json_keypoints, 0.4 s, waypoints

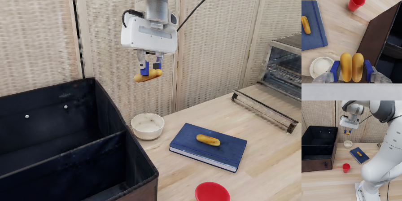R 478 158 268, -37 23 -90, -28 89 35, 43. Camera -89 508 559, 74 -46 -50, -52 -85 0
{"arm": {"points": [522.4, 129.8, 375.9, 487.2, 129.6, 256.9, 469.3, 185.7, 278.6]}}

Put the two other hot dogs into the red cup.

{"arm": {"points": [445.2, 154.5, 360.8, 363.7, 153.8, 268.3, 363.4, 208.1, 285.7]}}
